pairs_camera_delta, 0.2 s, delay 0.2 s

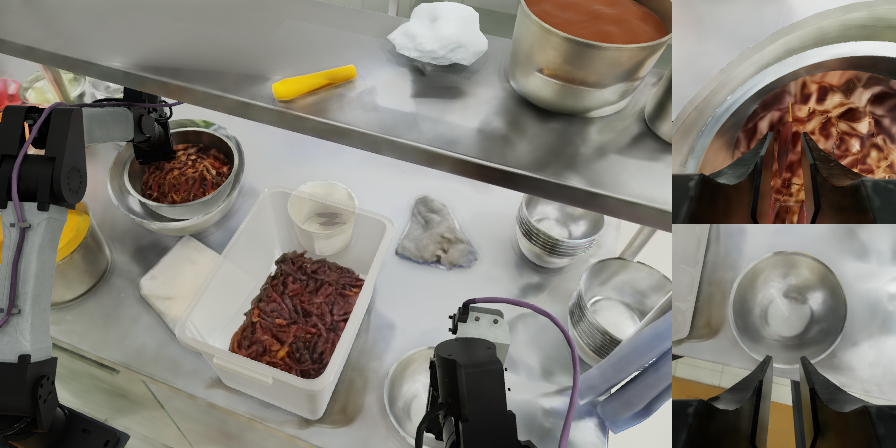R 149 226 672, 11 -13 98, 99 13 -10, 21. L -384 -144 1136, -15 -2 99, 98 -17 14, 22. Camera 872, 0 -63 -78

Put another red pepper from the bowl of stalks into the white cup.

R: position x=+0 y=+0 z=+0 rotation rx=-0.1 ry=-0.1 rz=+0.0 grip=+1 | L: position x=-1 y=-4 z=-5 rotation rx=+0.3 ry=-0.1 rz=+0.0 grip=-17
